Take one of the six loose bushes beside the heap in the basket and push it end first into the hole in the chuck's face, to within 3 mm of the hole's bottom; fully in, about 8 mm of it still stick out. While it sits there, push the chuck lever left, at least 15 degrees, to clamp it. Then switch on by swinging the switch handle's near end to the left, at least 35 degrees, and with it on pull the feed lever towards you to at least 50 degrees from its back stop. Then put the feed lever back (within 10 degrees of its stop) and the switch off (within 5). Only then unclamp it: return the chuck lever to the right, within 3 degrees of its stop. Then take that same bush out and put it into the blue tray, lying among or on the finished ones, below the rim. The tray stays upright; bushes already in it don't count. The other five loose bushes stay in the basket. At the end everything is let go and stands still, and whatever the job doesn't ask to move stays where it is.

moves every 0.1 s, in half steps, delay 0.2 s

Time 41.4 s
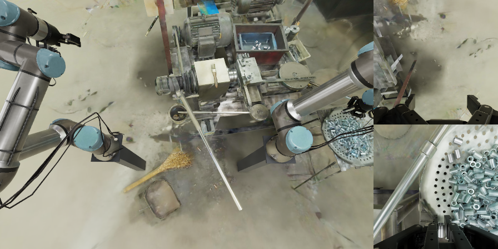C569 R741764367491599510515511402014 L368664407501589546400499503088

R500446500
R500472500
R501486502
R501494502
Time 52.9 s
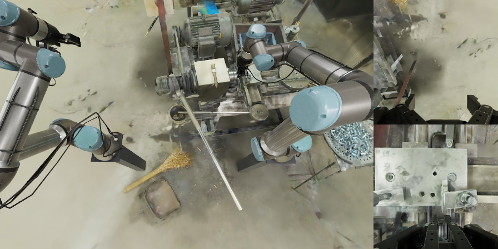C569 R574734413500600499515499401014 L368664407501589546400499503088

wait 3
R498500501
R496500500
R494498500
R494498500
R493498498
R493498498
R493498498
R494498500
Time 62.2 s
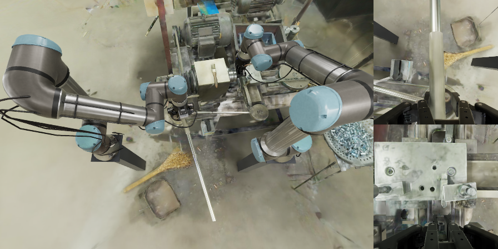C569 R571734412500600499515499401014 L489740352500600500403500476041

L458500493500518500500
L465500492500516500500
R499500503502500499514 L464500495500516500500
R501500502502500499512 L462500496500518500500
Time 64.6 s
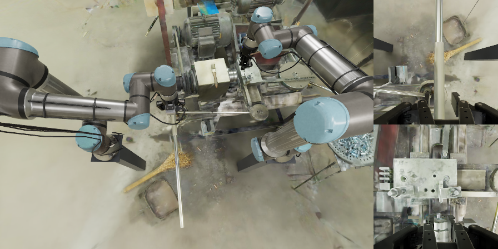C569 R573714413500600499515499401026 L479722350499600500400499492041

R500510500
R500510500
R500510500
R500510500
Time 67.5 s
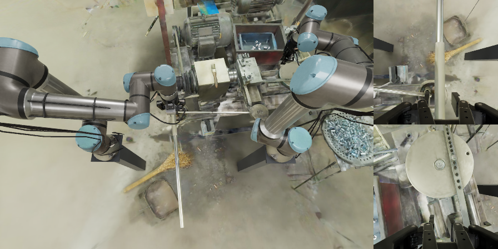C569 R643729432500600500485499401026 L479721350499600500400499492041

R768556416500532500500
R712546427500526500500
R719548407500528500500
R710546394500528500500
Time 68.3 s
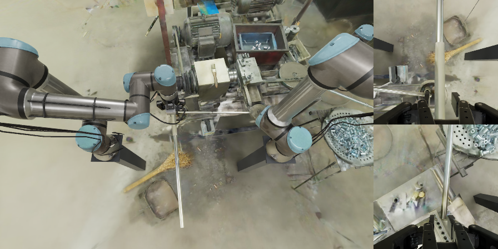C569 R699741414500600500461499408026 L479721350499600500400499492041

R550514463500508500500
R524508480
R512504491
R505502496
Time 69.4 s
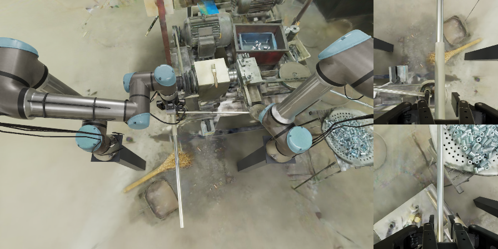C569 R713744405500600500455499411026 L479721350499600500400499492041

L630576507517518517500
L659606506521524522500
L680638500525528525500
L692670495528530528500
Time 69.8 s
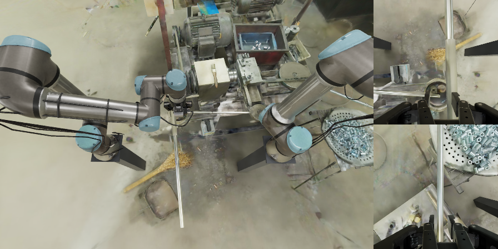C569 R713744405500600500455499411026 L488727351495600505400495496041

L648640493523524521500
L646660488523526521500
L640676484524528523500
L639700477526530522500
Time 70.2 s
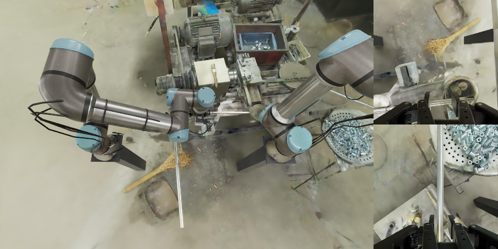C569 R713744405500600500455499411026 L509744351486598516401485506041

L630712475527530524500
L613706475523528521500
L588682478520524518500
L562640482514518514500
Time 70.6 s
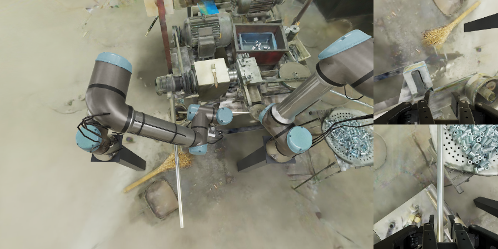C569 R713744405500600500455499411026 L526766349480594528404475516041

L539594489510512509500
L521556494507506506500
L511530496
L506514498
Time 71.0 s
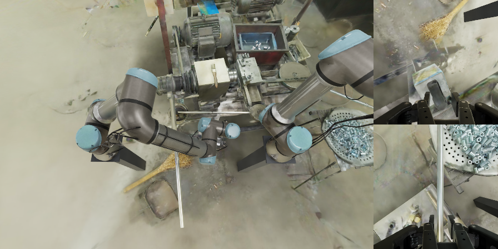C569 R713744405500600500455499411026 L534784346477590536408468521041

L504506499
hold
hold
hold
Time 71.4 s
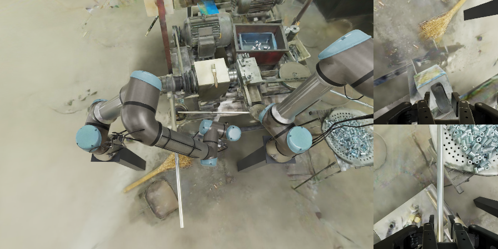C569 R713744405500600500455499411026 L535786346476590537408467522041

hold
hold
R499508498 L498512505500502500515
R499516498 L495522510500502500515
R499524498 L493532514500502500515
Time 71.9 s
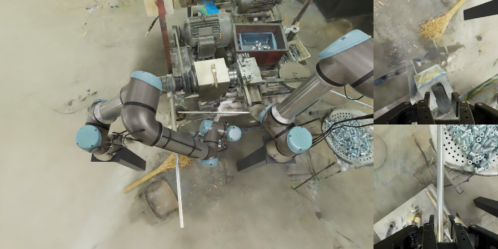C569 R713744405500600500455499411026 L535786346476590537408466522041

R501528497 L488538518500500500515
R501532497 L487542520
R501532497 L487544520
R499534498 L484544519
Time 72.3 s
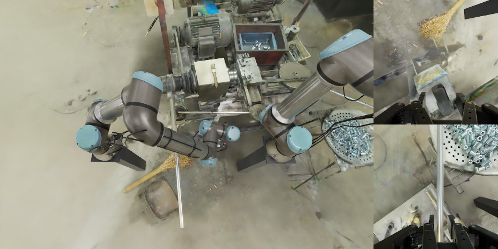C569 R713746404499600500455499411026 L535789347476590538408466522056

R499534498 L482544520
R500532500 L481540518
R500534500 L473530513
R499536498502502499500 L465520509
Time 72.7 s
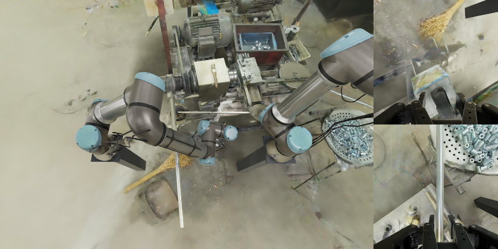C569 R713750404499600500455499411026 L533794349476590538408467522056

R499532498 L465512505
R499534498 L461506505
R499536498 L460500507
R500532500 L464498508
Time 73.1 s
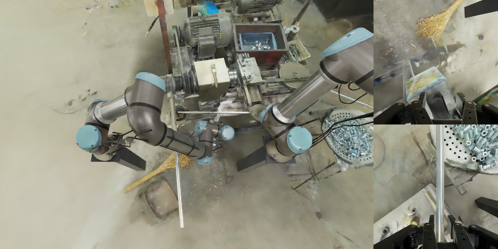C569 R713754404500600500454500411026 L530798351476589538408466522056

R500524500 L463496510
R500514500 L462496513
R500508500 L467496513
R499504496500502500500 L474498510
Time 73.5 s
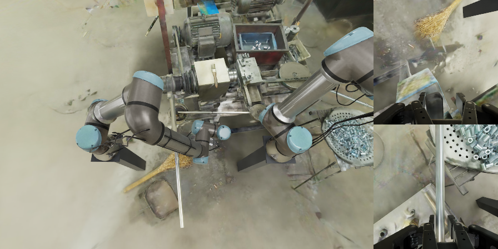C569 R713758404500600500454500411026 L525798351476589538408466522056

R497502493500504500500 L484498508
R496502489500508500500 L491498506
R495500487500510500500 L495498504
R492498484500512500500 L499498503
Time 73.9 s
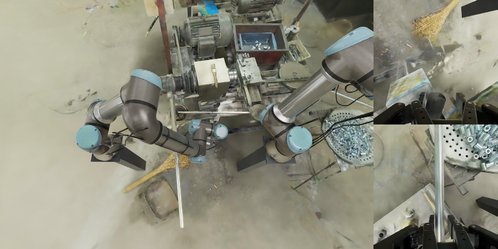C569 R712759404500600500454500411026 L522798352476589538408466522056

R490498480499514498500 L499496503
R485498474499518498500
R481498469499522498500
R477498464500526500500
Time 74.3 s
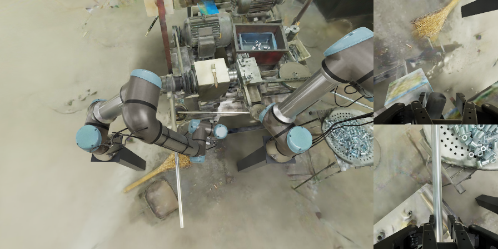C569 R711759402499600500449500414026 L522798353476589538408466522056

R475498463500528500500
R472498462500528500500
R472498462500528500500
R470498462500528500500
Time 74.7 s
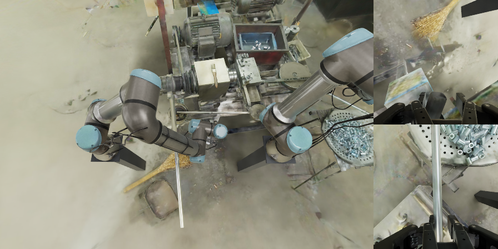C569 R709759398500600500441499419026 L522798353476590538408466522056

R468498463500528500500
R466498464500530500500
R467498466501528497500
R465498466501530497500
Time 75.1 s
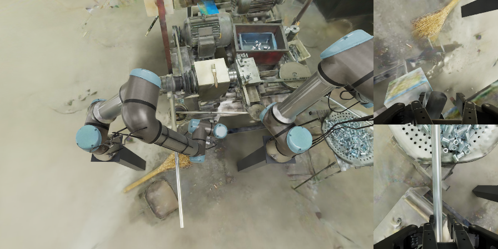C569 R705759393499600500432499427026 L522797353476590538408466522056

R464498469501528497500
R462498470500530500500
R462498470500528500500
R460500470500528500500
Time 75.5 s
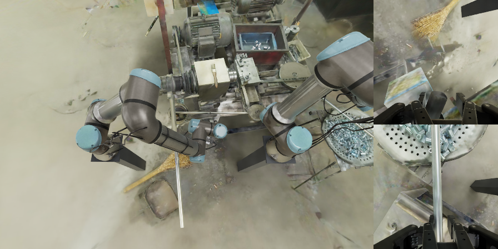C569 R701759389500600500424500435026 L522797353476590538408466522056

R461500472500528500500
R459500473500530500500
R460500475500528500500
R469500480500522500500
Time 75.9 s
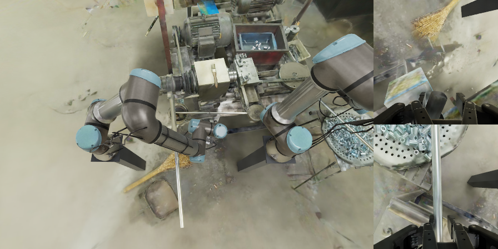C569 R696759386500600500417500445026 L522797353476590538408466522056

R470500484500520500500
R473498485500520500500
R471498486500520500500
R471498488500518500500
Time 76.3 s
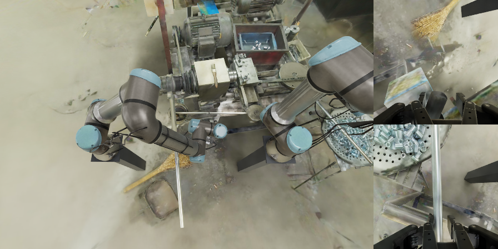C569 R692759383499600500411499454026 L522797353476590538408466522056

R471500488500518500500
R474500489500516500500
R479500489500514500500
R479500491500512500500
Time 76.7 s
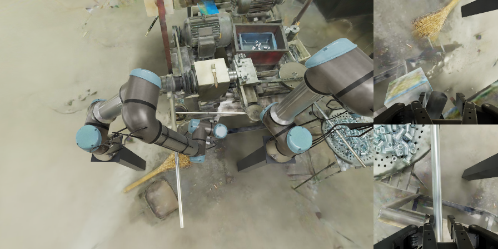C569 R689759382499600500408499461026 L522797353476590538408466522056

R482500492500510500500
R483500494500510500500
R483500496500510500500
R483498496500510500500
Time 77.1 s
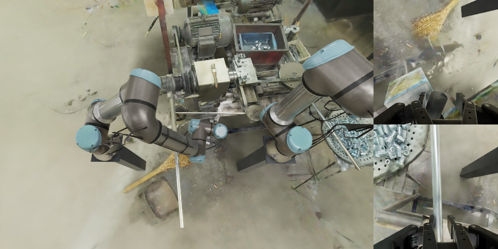C569 R686759380499600500406499466026 L522797353476590538408466522056

R485498495500508500500
R486498497500508500500
R488500496499506498500
R488500498499506498500
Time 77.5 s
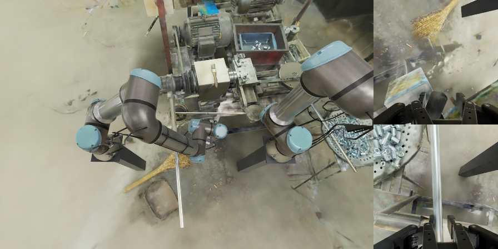C569 R684759380499600500405499470026 L522797353476590538408466522056

R490500497
R490500497502506499500
R492500497
R493500498
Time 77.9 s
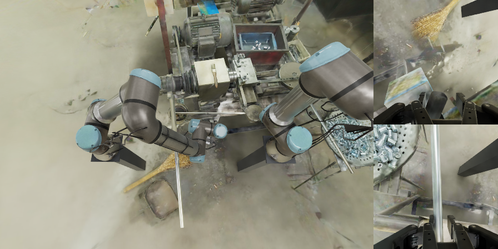C569 R683759380500600499404500472026 L522797353476590538408466522056

R493498498500506500500
R493498498
R493498498
R490500497500504500500
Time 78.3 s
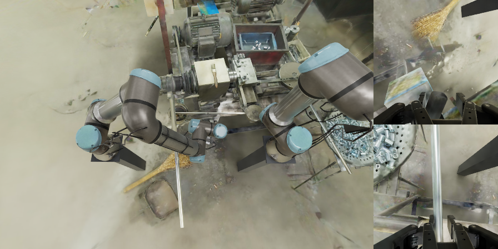C569 R682759379500600500403500474026 L522797353476590538408466522056

R490500497500504500500
R492500497
R493500498
R495500498
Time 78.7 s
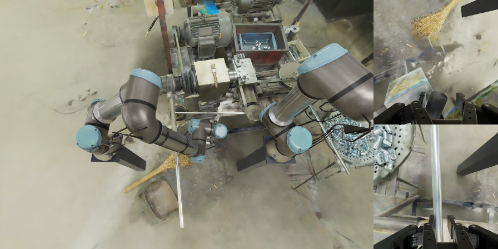C569 R681759379500600500403500476026 L522797353476590538408466522056

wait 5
R503500501500498500500
R508500503500494500500
R512500504500492500500
R514500503500492500500
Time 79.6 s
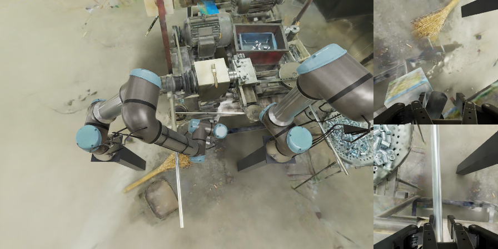C569 R681759379500600500403500477026 L522797353476590538408466522056

R517500504500492500500
R519500505500490500500
R522498506500488500500
R524498508500486500500
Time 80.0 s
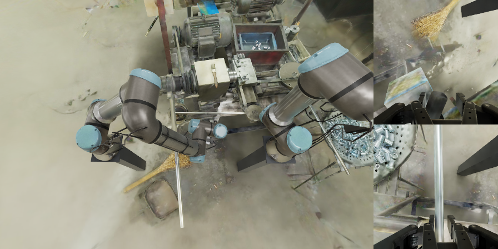C569 R682759379500600500404499473026 L522797353476590538408466522056

R532498511500482500500
R537500513500478500500
R532498511502482499500
R536498514502480499500
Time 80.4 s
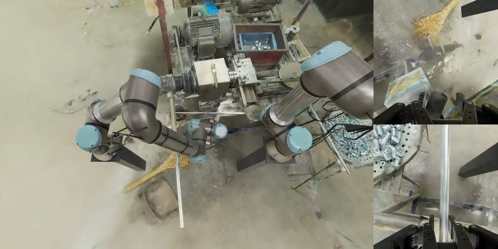C569 R685759380499600500405499468026 L522797353476590538408466522056

R537498518501478497500
R542498520501476497500
R546498523499474498500
R540498519499478498500
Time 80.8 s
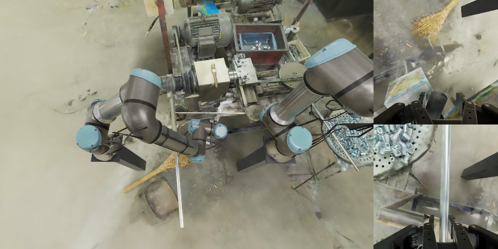C569 R689759382499600500408499460026 L522797353476590538408466522056

R539498521500476500500
R539498521500476500500
R540500525500474500500
R541500527500472500500
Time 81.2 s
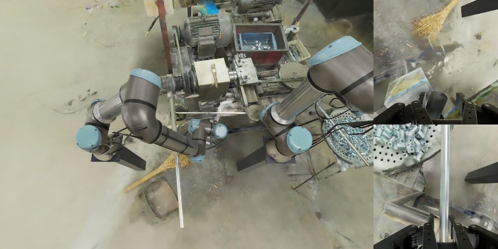C569 R693759384500600500413500451026 L522797353476590538408466522056

R535500523500476500500
R534500525500476500500
R534498527500474500500
R535498529502474499500
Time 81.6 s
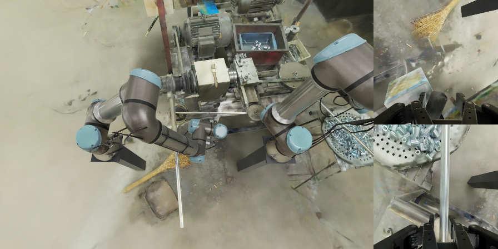C569 R698759387500600500419499442026 L522797353476590538408466522056

R538498532502472499500
R533498528502476499500
R531498529500476500500
R531500531500476500500
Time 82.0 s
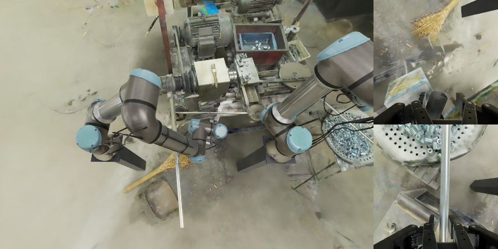C569 R702759390499600500425499433026 L522797353476590538408466522056

R531500535500474500500
R534500536500472500500
R528500532500476500500
R526498533500476500500
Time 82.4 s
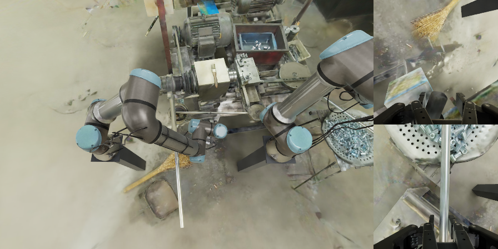C569 R705759393499600500432499426026 L522797353476590538408466522056

R527498535500476500500
R527498537500474500500
R529498540501472497500
R524500534501476497500
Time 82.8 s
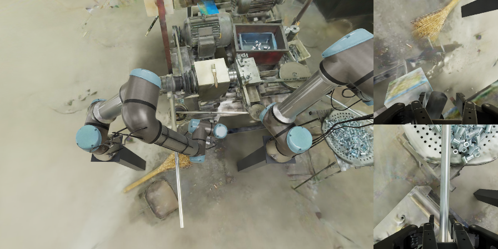C569 R708759397499600500440499420026 L522797353476590538408466522056

R523500536501476497500 L506500498
R522500539500476500500 L510500498
R523498542500474500500 L516500498
R522498545500472500500 L520500496
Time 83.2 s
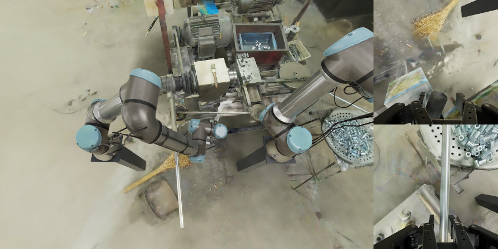C569 R711759401500600500449500414026 L522797353476590538408466522056

R519498538500476500500 L518502497
R513498527500482500500 L523502493
R509500518500488500500 L531502490
R506500509500494500500 L536502488
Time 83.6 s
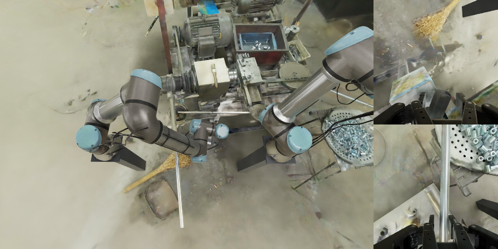C569 R714759406500600500459500409026 L524797353476590538408467522056

R502500506 L542502488
L543502489
L544502491
L543502494
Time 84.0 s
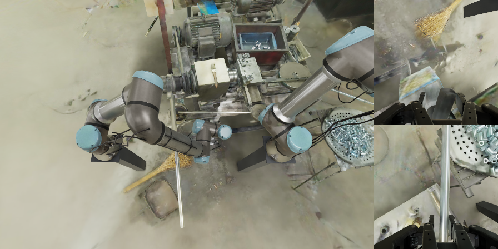C569 R714759408500600500462499408026 L528797352476590538408467522056

L543502496
L533502498
L523502498
R501488497 L509492496
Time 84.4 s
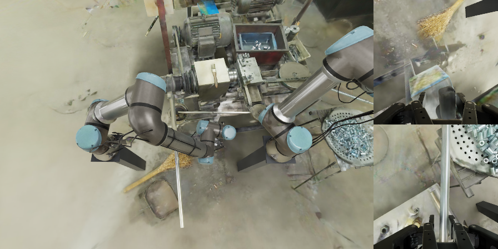C569 R714759408500600500462499408026 L533797351476590537408467522056

R500476496 L500484494
R496450491500502500500 L497466488
R497424488502504499500 L499450481
R497402488502506499500 L504438477500500500484
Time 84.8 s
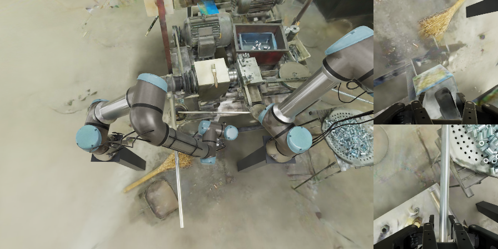C569 R714758408499600499462499407026 L535797350476590538408466522056

R499386492502508499500 L509432473500500500484
R498408494500506500500 L508446477500500500484
R499434496 L509460484
R499462498 L507476491
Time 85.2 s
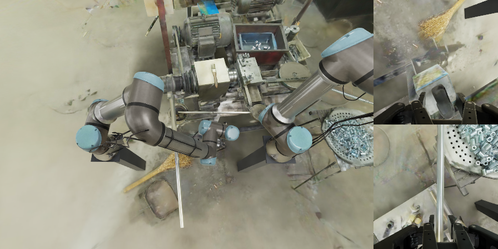C569 R714748407500600500460500408026 L535790348476589538408466522049

R499480498 L504488494
R501490497 L503494497
R501494497
R501496497
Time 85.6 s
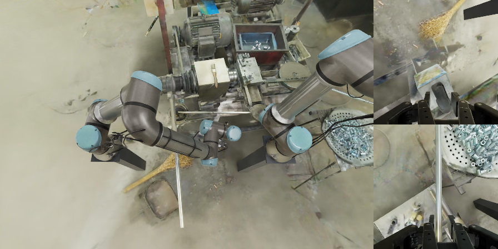C569 R714742406499600500459500409026 L536786346476590538408466522040

R502496499
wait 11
L496490501
L485464506497496497500
L469424510491490493500
L448376516487484488500
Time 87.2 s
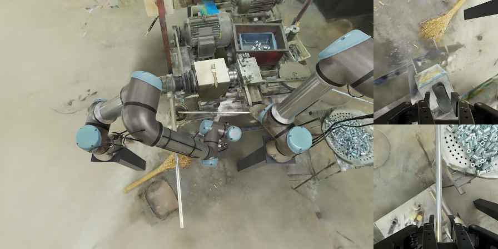C569 R714741406500600500459500409026 L536786346476590538408466522040

L422334520480478482500
L393300523477474479500
L365280523473470474500
L389328518479476480500
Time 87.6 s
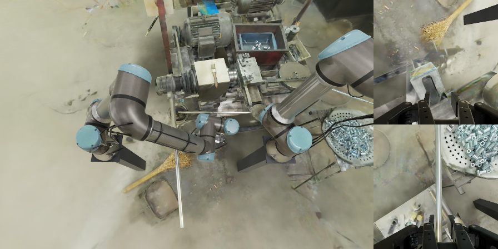C569 R714741406500600500459500409026 L530774348478592532406471518040

L368328515479474478500
L352332511476474477500
L329330509475472475500
L317338504473470474500
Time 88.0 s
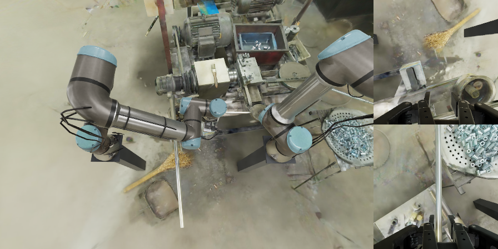C569 R714741406500600500459500409026 L516750350484597520402481510040

L316356497474472474500
L330384494475474475500
L354410491479478480500
L391438491485484484500
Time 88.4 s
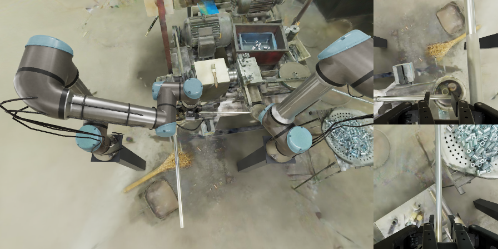C569 R714741406500600500459500409026 L495731351492599508400492499040

L429462494490490491500
L457480495495494493500
L478490498
L488496498
